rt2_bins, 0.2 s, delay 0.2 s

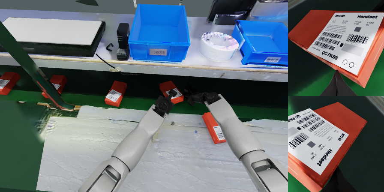R 705 -201 52, 57 58 -57, 80 -56 23, 0. L 669 -95 46, 72 -37 -59, -58 -79 -22, 0. Base. Head 0 55. Camera 160 61 826, 57 0 -82, -1 -100 0

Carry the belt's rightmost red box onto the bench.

0 111 131 128 127 128 114 255 117 133 128 128 129 113 255 128 128 128 128 128
